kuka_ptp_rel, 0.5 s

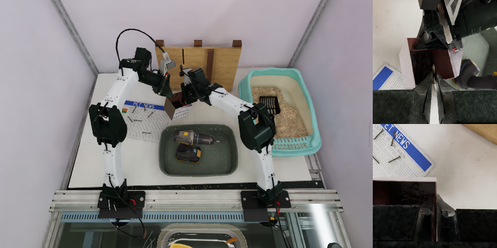R joints 33 124 101 -18 -11 11, 458 42 122, 52 56 -65, 55 -80 -25, 3. L joints -13 124 120 -63 48 28, 428 91 201, 10 -79 -60, -81 -42 41, 5. Camera -177 -3 949, 51 3 -86, 0 -100 -3

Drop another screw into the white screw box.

R: GRIP(0.0)
L: PTP_REL {A1 1.11, A2 -0.56, A3 -0.54, A4 -0.25, A5 -1.57, A6 0.33}
L: GRIP(28.3)
